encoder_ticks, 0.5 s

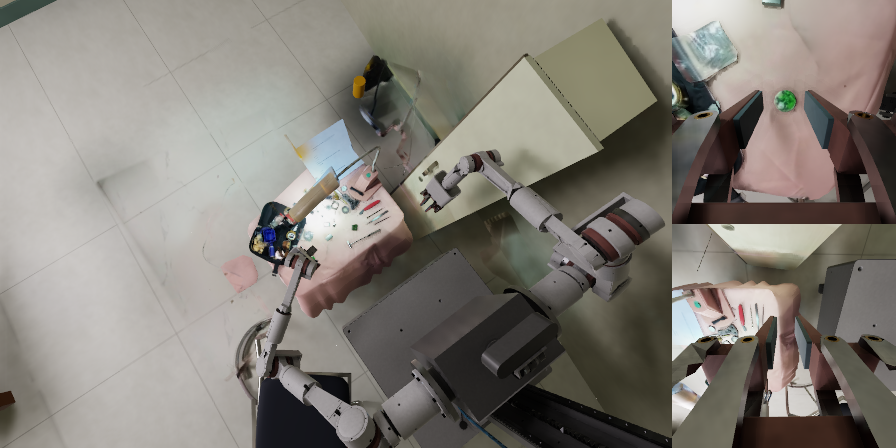R joints 60 113 80 100 37 56 70, 409 -194 283, 1 9 -100, -100 0 -1, 19. L joints -126 -69 142 -102 -47 95 22, 524 219 31, 5 -21 -98, -98 -20 -1, 43. Camera 305 258 1436, 19 -14 -97, -57 -82 0
2725,3331,2955,3186,2465,2690,2846,19,616,1263,3666,889,1518,3125,2297,43

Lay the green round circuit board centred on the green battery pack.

2725,3331,2955,3186,2465,2690,2846,20,620,1262,3670,892,1522,3124,2296,39
